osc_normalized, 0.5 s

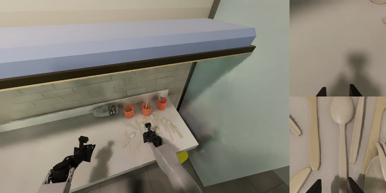R 554 48 30, 63 32 -71, 32 -94 -13, 25. L 408 396 162, 76 -15 -64, -19 -98 0, 22. Base. Camera 157 61 849, 72 0 -70, 0 -100 0

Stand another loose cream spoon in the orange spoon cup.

[0.002, 0.024, -0.008, 0.013, 0.004, 0.012, 0.45, 0.000, 0.000, 0.000, 0.000, 0.000, 0.000, 0.48, 0.000, 0.000, 0.000]
